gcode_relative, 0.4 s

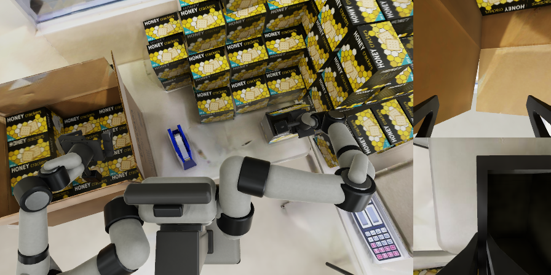R 292 -401 113, -1 21 -98, 96 26 5, 7. L 197 251 406, 78 -2 -63, 0 100 -3, 89. Camera -63 -99 1176, 30 3 -95, -1 -100 -3

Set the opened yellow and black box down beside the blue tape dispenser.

T1 G91 G1 X0.5 Y0.4 Z0.4 A0.1 B0.3 C0.4 S21.8
